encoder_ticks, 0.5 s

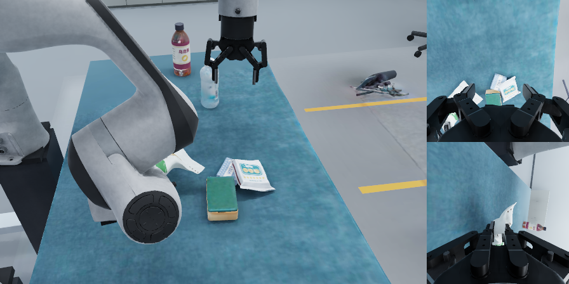R joints 7 1 -4 -158 75 120 68, 321 -67 117, -7 84 -54, -5 54 84, 12. L joints 4 13 -14 -115 -8 126 -124, 572 119 210, -5 -16 -99, 96 -27 0, 85. Camera 358 -638 642, 16 77 -62, 98 -21 0
2124,2061,1997,246,2900,3410,2826,12,2097,2192,1883,737,1952,3487,635,85

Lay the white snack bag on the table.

2125,2054,1997,243,2897,3411,2832,0,2096,2193,1884,738,1952,3486,635,85
